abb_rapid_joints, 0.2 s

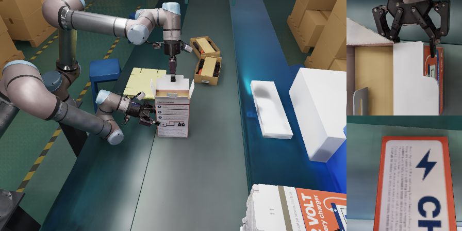R joints 131 -41 95 -203 -122 18, 607 210 111, 90 8 -42, -9 100 0, 69. L joints 85 -70 73 -101 -113 -12, 669 281 317, 9 -39 -91, -10 91 -40, 55. Camera 789 -594 961, -10 70 -71, 99 14 0
T_ROB_R: MoveAbsJ [130.7,-41.4,95.1,-203.2,-121.9,18.0], vmax, fine, tool0;
T_ROB_R: g_MoveTo 69.1;
T_ROB_L: MoveAbsJ [85.5,-69.7,73.4,-100.8,-112.7,-12.0], vmax, fine, tool0;
T_ROB_L: g_MoveTo 54.6;

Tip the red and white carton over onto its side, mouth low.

T_ROB_R: g_MoveTo 28.7;
T_ROB_L: MoveAbsJ [85.4,-69.6,73.2,-100.6,-112.8,-12.1], vmax, fine, tool0;
T_ROB_L: g_MoveTo 55.2;
